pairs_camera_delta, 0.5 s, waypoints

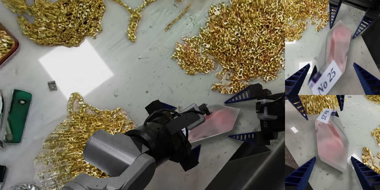R 222 61 973, -85 17 50, -7 -97 22, 85. L 105 78 919, 55 -16 82, 53 83 -19, 103. Camera 973, 0 -22 -97

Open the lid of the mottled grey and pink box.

R: position x=-1 y=+1 z=+1 rotation rx=-0.3 ry=-0.2 rz=+0.0 grip=-64 | L: position x=+1 y=+1 z=+3 rotation rx=-0.1 ry=+0.0 rz=+0.1
